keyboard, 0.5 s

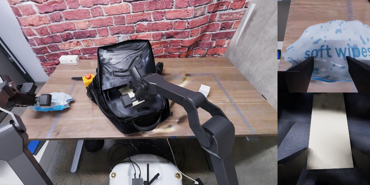R -20 535 464, -27 87 42, 87 4 49, 78. L -543 551 463, -1 84 55, 100 0 2, 52. Camera 625, -1 72 70, 100 1 0

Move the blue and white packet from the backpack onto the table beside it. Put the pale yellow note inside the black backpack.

R> f4 w2 z8 L> f18 s1 z34
